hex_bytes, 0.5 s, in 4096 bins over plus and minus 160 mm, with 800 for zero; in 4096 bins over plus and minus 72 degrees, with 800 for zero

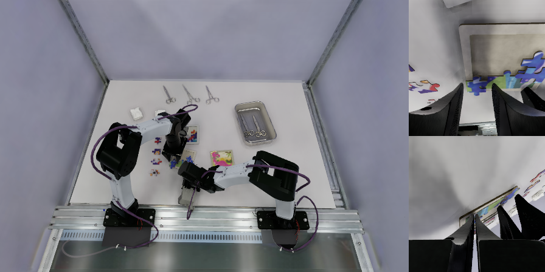R -80 928 382, -48 80 36, -84 -54 7, 0. L -143 921 433, 0 100 0, 96 0 -27, 35. Camera 942, 0 86 52, 100 0 0

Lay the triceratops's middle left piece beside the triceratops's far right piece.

800800800800800800FFF8028058078037FB800929
